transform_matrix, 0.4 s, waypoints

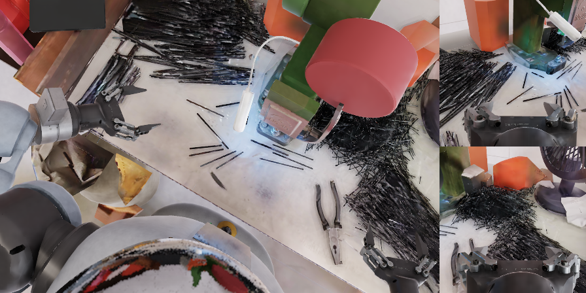R 304 -297 97, 77 26 -58, 34 -94 3, 94. L 272 276 111, 66 -49 -58, -59 -81 1, 85. Camera 118 12 920, 19 11 -98, 51 -86 0
right matrix: 0.535 0.337 0.775 0.304 0.217 -0.941 0.259 -0.297 0.816 0.030 -0.577 0.097; gripper: 0.094
left matrix: 0.472 -0.589 0.655 0.272 -0.333 -0.808 -0.487 0.276 0.816 0.012 -0.578 0.111; gripper: 0.085

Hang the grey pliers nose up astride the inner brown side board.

right matrix: 0.708 0.443 0.551 0.310 0.386 -0.895 0.224 -0.260 0.592 0.054 -0.804 0.093; gripper: 0.084
left matrix: 0.321 -0.841 0.436 0.247 -0.494 -0.541 -0.680 0.209 0.808 0.002 -0.589 0.110; gripper: 0.067
